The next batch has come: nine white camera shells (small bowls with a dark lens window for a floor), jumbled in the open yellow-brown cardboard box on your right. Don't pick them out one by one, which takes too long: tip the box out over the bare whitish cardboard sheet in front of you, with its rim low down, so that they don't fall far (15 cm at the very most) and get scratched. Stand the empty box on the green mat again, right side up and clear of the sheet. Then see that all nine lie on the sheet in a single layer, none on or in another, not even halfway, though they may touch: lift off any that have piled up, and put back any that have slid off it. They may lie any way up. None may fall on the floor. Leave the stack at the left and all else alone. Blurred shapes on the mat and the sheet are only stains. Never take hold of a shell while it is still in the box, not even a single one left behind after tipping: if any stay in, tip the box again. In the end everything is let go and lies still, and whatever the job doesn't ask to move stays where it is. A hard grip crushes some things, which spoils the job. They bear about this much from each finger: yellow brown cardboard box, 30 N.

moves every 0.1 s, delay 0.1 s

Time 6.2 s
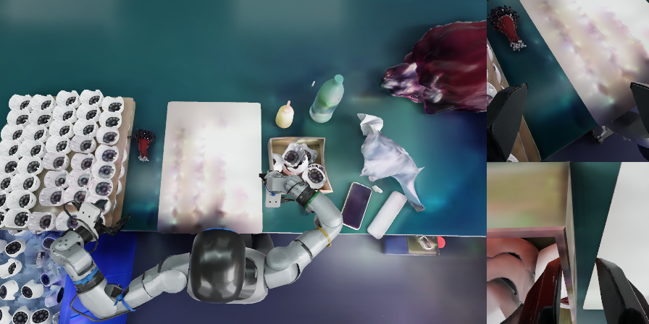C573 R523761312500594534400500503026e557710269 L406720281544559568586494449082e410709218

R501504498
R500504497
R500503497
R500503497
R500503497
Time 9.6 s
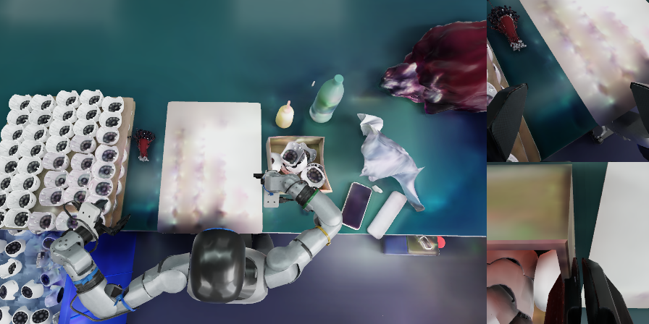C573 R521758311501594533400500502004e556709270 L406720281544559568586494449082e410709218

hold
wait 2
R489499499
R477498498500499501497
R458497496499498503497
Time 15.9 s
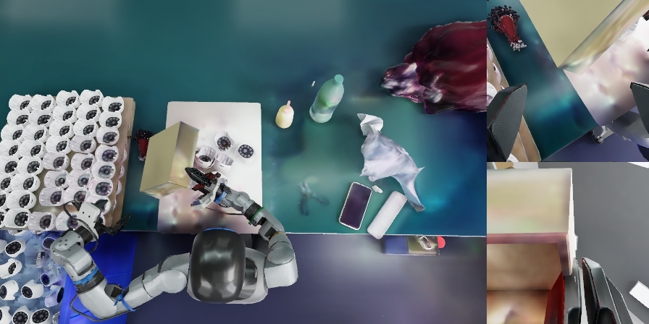C573 R452715309429440537565424502004e520741266 L406720281544559568586494449082e410709218

R468444509497498467497
R470458504497500464497
R472468501496502463497
R478478499496503463497
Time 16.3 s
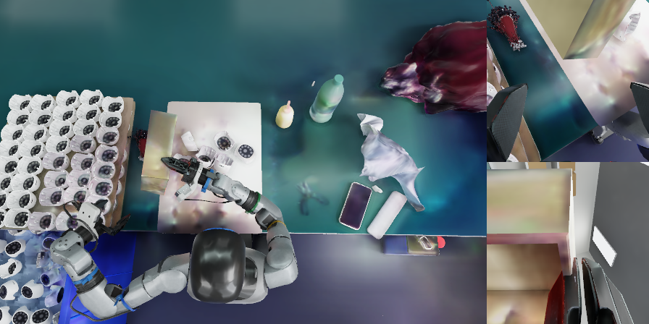C573 R439697310409475533527404503004e517729276 L406720281544559568586494449082e410709218

R484481501496504463497
R499491503496504463497
R513500508496505463497
R522505509496505463497
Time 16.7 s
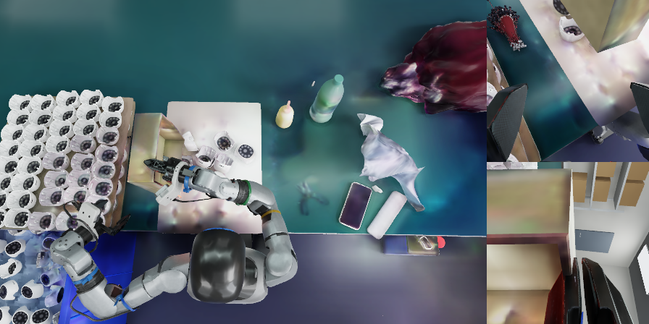C573 R433691306408519533480402503004e511710283 L406720281544559568586494449082e410709218

R523503507496503463497
R535516506496503463497
R548529507496503463497
R558540505498503463497
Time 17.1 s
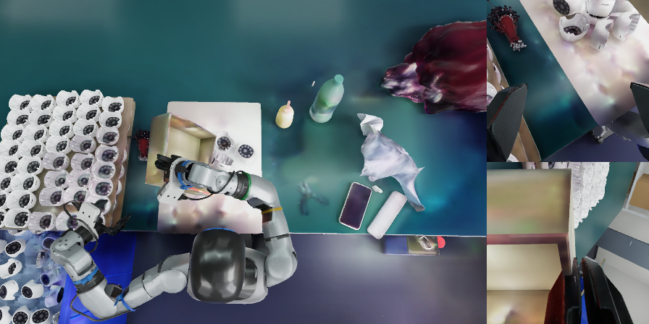C573 R441696307428560534438422505004e512696284 L406720281544559568586494449082e410709218

R559542502499501463497
R564541502499501468497
R568539504498501472497e543492498
R572535505498500479497
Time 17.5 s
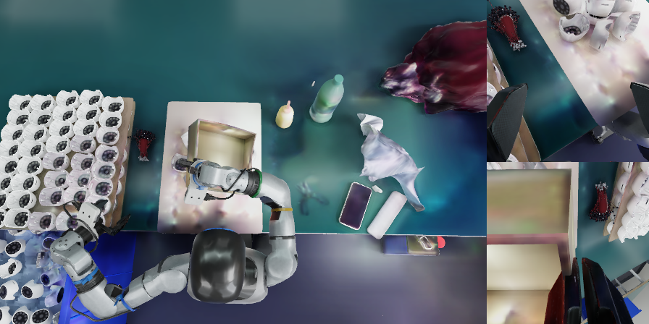C573 R463711308460585535411455506004e521695285 L406720281544559568586494449082e410709218

R570534503497498483497
R570531504497497487497
R570527505499497487497
R570526506499498488497e543500478
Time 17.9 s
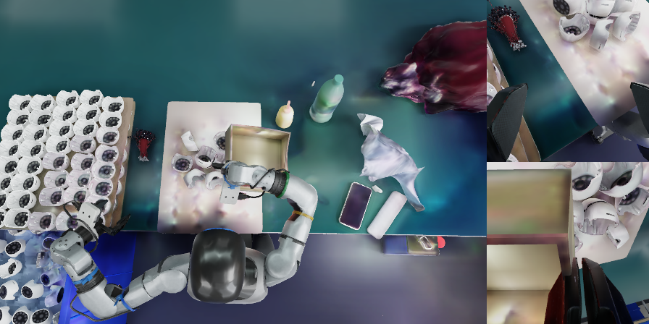C573 R488725309480593530403477506004e539697282 L406720281544559568586494449082e410709218

R569525507499498488497e537496476
R565532507499498488497
R560540507499498489497
R548548510502500491497
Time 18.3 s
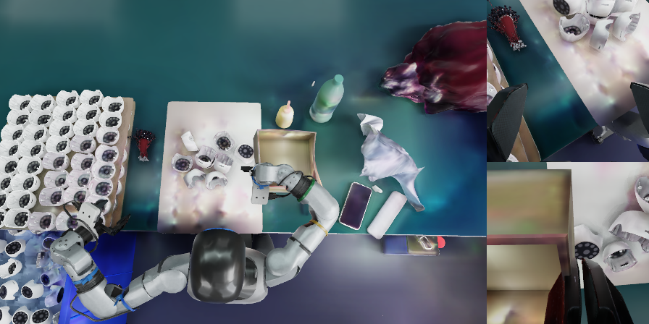C573 R511738309493597525400492502004e552699275 L406720281544559568586494449082e410709218

R538552511504501492497
R521545511505502495497
R513534511505502497497
R507520511505503499497
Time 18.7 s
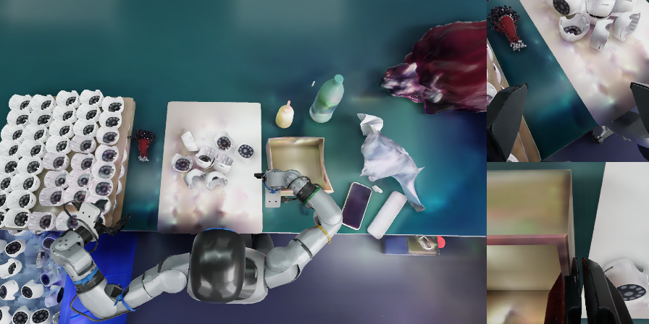C573 R521757309499597524400499500004e555707271 L406720281544559568586494449082e410709218

R508512510504504499497
R506503510504504500497
R506500508503503500497
R506498507502503500497
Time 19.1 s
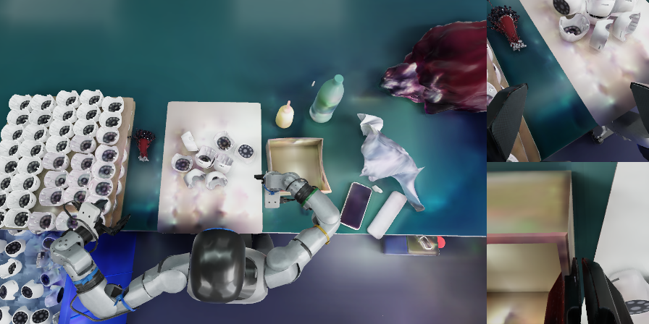C573 R521763310500596527400500500004e555710271 L406720281544559568586494449082e410709218

R505497506501503500497
R505497506501503500497
R505497506502503500497
R506497506502503500497
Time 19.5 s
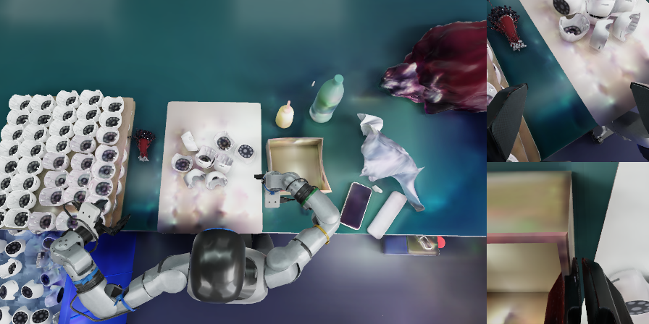C573 R522763311500596527400500500004e555710271 L406720281544559568586494449082e410709218

R506497506502503500497
R506497506502504500497
R505497505502503500527 L506509514502499495500
R505497505502503500527 L512518528503498490500
R505485502501503500520 L524527543503498485500
R503473498 L532533550501498484500
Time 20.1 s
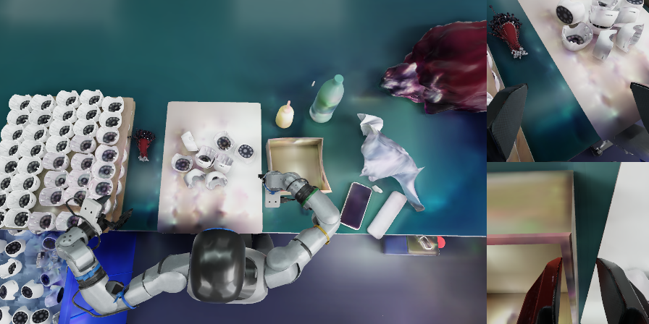C573 R523762311501596527400500502028e555709271 L408723287546553571587490451082e409713221

R500460492 L542535551498500486500
R497455489 L549535549495502488500
R497458492 L557533544492505493500
R497464494 L561530540491506496500
